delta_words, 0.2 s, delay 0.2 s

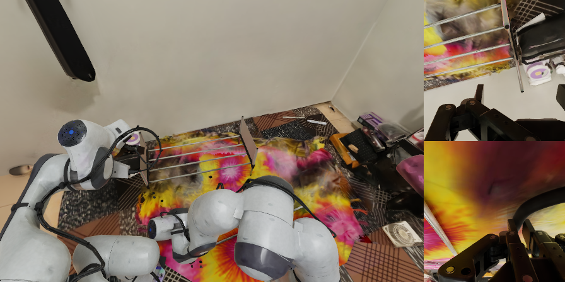R -12 1036 344, 59 74 33, -47 -1 88, 14. L -322 674 494, 3 88 48, -100 -1 7, 88. Camera 1064, 0 77 63, 100 0 0

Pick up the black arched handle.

R left 3 down 5 near 3 tipnear 1 tipleft 1 open 12
